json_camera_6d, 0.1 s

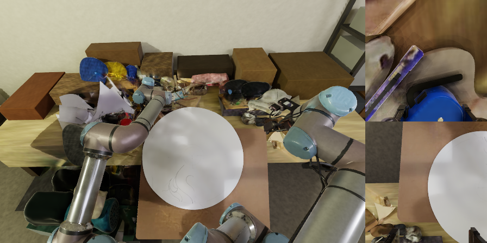R 382 40 747, 1 29 96, -100 -1 1, 88. L -286 -24 1346, -25 73 63, -14 62 -77, 71. Camera 1304, -3 -70 -72
{"right": {"position": [0.382, 0.040, 0.747], "rotation": [-0.007, 0.956, -0.292, -1.000, -0.006, 0.007], "gripper": 0.088}, "left": {"position": [-0.286, -0.024, 1.346], "rotation": [0.958, 0.281, 0.048, -0.143, 0.620, -0.772], "gripper": 0.071}}

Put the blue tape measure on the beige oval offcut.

{"right": {"position": [0.382, 0.040, 0.747], "rotation": [-0.007, 0.957, -0.292, -1.000, -0.005, 0.007], "gripper": 0.088}, "left": {"position": [-0.286, -0.024, 1.346], "rotation": [0.958, 0.281, 0.048, -0.143, 0.620, -0.772], "gripper": 0.031}}
